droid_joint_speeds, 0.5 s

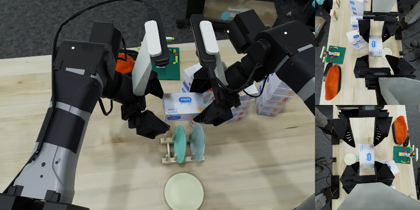R joints 18 100 103 -80 -37 -67, 306 -32 229, -2 62 -78, 100 0 -3, 56. L joints -15 98 102 -83 41 70, 299 43 245, -2 -68 -73, -100 -1 4, 80. Camera 19 90 768, 49 -5 -87, -11 -99 0

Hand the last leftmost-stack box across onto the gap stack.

[-0.14, -0.43, -0.31, 0.40, 0.39, 1.01, 0.55, 0.32, -0.20, -0.13, -0.08, 0.08, 0.04, 0.13]
